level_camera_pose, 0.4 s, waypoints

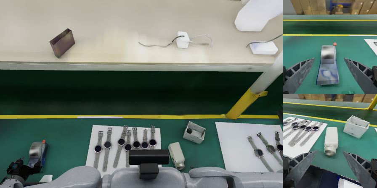R 279 1080 264, -21 64 74, 96 -1 27, 72. L -497 1069 303, -5 58 81, 100 1 5, 82. Camera 1165, 4 83 56, 100 -5 0
R570770316479564574596499527072 L376767326495558581600501505082

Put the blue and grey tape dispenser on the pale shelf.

R570770316479564574596500527072 L374780337496558582600501504082
